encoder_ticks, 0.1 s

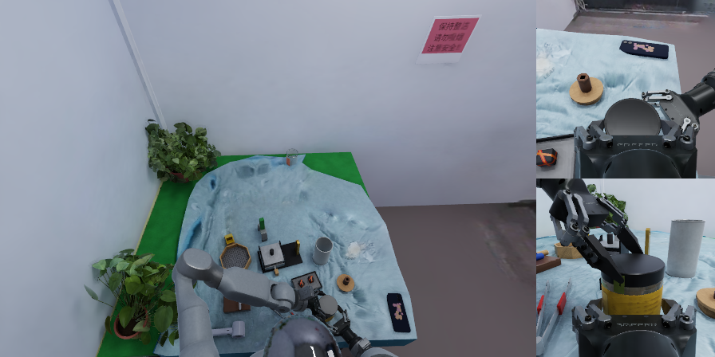R joints -107 33 3 107 26 30 10, 301 -199 49, 84 48 -25, 49 -87 0, 84. L joints -14 -70 90 -110 -82 17 -14, 297 -204 105, 8 -71 -70, -99 -11 0, 83. Camera -54 47 1345, 67 -1 -75, -5 -100 -2
828,2418,2084,3263,2344,2394,2160,84,1885,1247,3076,801,1114,2236,1888,83

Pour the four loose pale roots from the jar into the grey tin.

848,2387,2100,3237,2380,2409,2056,42,1856,1237,3092,852,1170,2226,2024,41
